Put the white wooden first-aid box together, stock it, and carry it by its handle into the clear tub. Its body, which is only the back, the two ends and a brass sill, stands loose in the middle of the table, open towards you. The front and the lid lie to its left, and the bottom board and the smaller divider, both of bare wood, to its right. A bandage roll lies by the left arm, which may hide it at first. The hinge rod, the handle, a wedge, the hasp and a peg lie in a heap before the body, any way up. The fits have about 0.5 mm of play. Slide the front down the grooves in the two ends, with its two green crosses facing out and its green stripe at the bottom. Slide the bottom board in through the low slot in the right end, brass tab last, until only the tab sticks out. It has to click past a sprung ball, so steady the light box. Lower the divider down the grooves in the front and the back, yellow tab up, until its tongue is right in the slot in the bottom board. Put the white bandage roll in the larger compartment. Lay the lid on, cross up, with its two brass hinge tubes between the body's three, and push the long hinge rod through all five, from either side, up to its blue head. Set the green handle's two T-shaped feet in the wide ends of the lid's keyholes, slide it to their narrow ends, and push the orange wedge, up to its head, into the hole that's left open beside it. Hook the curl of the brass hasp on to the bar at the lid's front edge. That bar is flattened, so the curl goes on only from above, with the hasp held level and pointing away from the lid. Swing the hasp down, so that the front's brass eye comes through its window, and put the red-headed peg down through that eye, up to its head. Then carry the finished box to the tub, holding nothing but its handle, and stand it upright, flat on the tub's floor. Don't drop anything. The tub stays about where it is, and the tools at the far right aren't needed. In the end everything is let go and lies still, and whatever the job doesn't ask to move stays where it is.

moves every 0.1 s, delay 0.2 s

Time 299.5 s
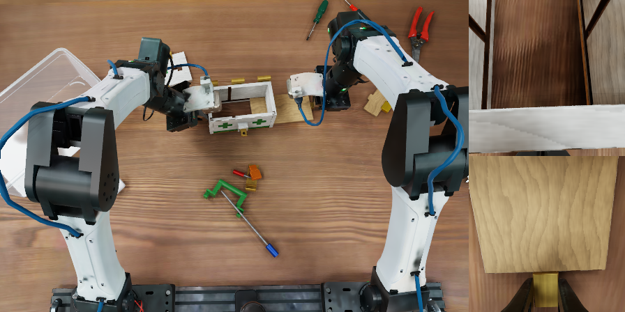C572 R552697343484599500491499600016 L487693335557582506509501400000

R456494492498497515500 L503499499
R457494491498497515500 L502499499
R457494491497497515500 L502499499
R457494490497497515500 L502499499
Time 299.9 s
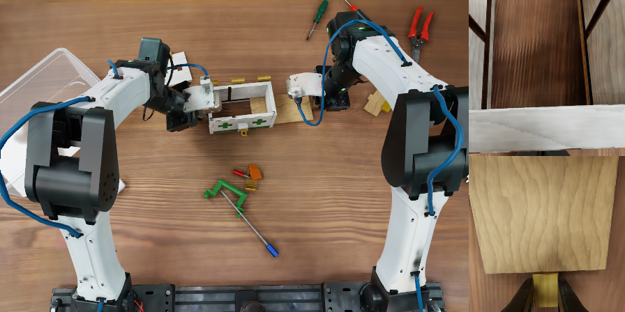C572 R552697343485599500491499600016 L487693335557582506509501400000

R456494492498497515500 L502499499
R500500500500500500500 L502499499
L502499499
R498500500 L502499499
R497500500 L502499500
R499499500 L502499500
R502499501
R503499501
R503498501
R503498501
R502498501
R501498501 L498500501
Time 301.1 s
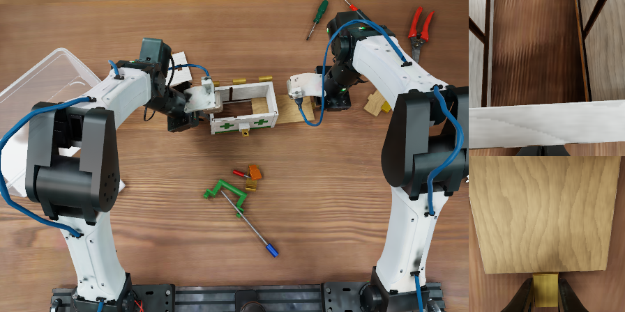C572 R553697343487599499490499599016 L488692334558581505509500400000

R500498501 L497500502
R500498501 L496500502
R500498501 L497500502
R499498501 L496501502
